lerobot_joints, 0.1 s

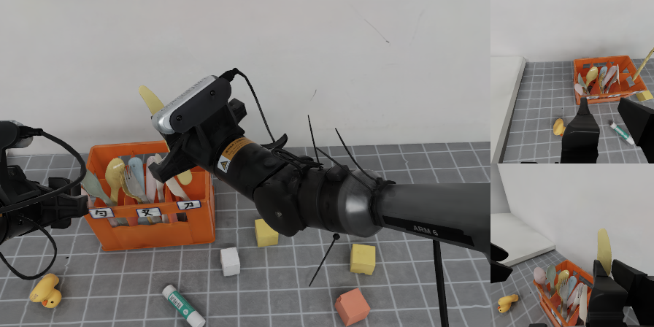R joints 47 121 -82 5 -28 -9, 429 147 254, 69 71 -16, 73 -68 7, 20. L joints -6 69 -36 12 15 -16, 326 274 233, 73 -5 -68, -7 -100 0, 45. Camera 26 31 621, 66 2 -75, 0 -100 -3
{"right_j1.pos": 47.1, "right_j2.pos": 120.9, "right_j3.pos": -81.7, "right_j4.pos": 5.1, "right_j5.pos": -28.1, "right_j6.pos": -9.5, "right_grip.pos": 20, "left_j1.pos": -6.2, "left_j2.pos": 68.6, "left_j3.pos": -35.9, "left_j4.pos": 11.6, "left_j5.pos": 14.9, "left_j6.pos": -15.7, "left_grip.pos": 45}

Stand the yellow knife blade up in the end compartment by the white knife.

{"right_j1.pos": 47.0, "right_j2.pos": 125.4, "right_j3.pos": -77.5, "right_j4.pos": 3.1, "right_j5.pos": -36.3, "right_j6.pos": -7.5, "right_grip.pos": 0, "left_j1.pos": -6.2, "left_j2.pos": 68.6, "left_j3.pos": -35.9, "left_j4.pos": 11.6, "left_j5.pos": 14.9, "left_j6.pos": -15.7, "left_grip.pos": 45}
